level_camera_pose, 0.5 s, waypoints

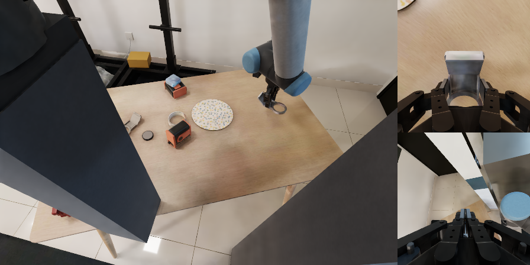R 200 -409 166, 58 77 26, -12 40 -91, 1. L 322 623 636, 12 99 -8, 60 -1 80, 45. Camera 716, 0 80 59, 100 0 0
R550398291558577526488540409001 L581656409512599492560499580045

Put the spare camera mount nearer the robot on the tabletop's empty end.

R558375268545574550551524417000 L583671409511599492559500581005
